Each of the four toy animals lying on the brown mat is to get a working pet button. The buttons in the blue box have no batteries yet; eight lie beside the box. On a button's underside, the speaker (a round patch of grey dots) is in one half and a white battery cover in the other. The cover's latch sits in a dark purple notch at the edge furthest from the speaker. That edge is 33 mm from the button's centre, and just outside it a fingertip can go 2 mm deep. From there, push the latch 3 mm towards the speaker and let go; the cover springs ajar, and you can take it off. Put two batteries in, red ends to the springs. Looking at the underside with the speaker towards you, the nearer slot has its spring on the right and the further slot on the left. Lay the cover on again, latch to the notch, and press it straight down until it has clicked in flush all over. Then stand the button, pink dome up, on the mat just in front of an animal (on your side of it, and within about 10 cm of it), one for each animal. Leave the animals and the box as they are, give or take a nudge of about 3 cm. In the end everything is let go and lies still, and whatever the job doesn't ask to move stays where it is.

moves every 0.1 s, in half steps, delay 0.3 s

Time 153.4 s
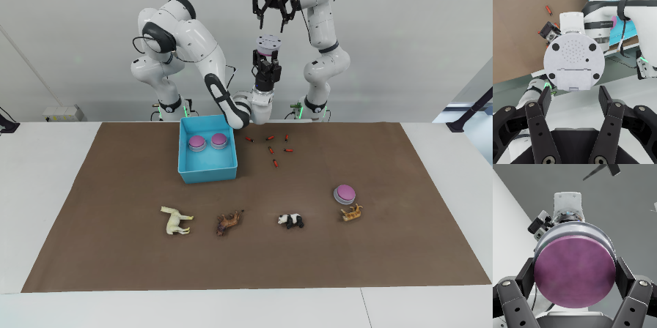C554 R520599448500400499554501416079e433598472 L522595455496600501403496525066e572589538

L504520496488502502500
L504514496490502502500
L504508496492502502500
L502506496492502502500
L502504496492502502500
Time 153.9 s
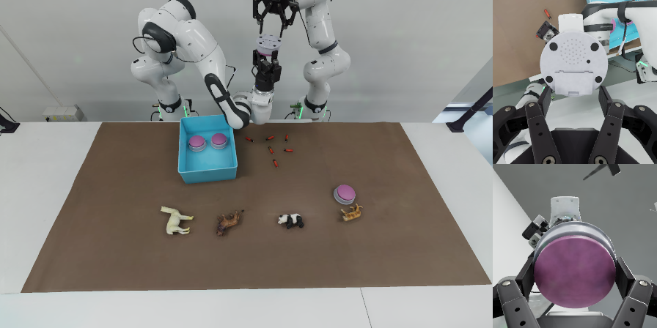C554 R520599448500400499554501416079e433598472 L522599456494600497403495524066e571592544

L502504498492502502500
L502504498492502500500
L502504500
L502504500
hold
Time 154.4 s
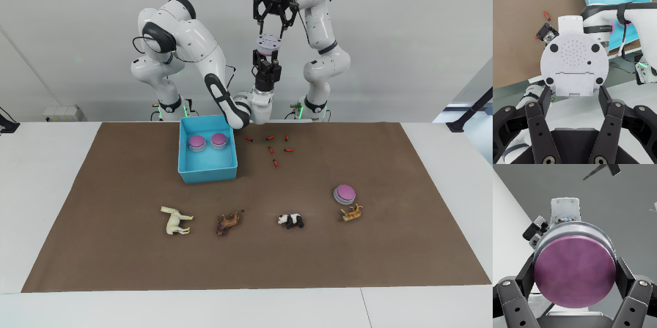C554 R520599448500400499554501416079e433598472 L522599455493600495403494525066e570593546

L502500496500500500478
L500498494502500500478
L500498494502500500479
L500500496502500500495
L500500498502500498495
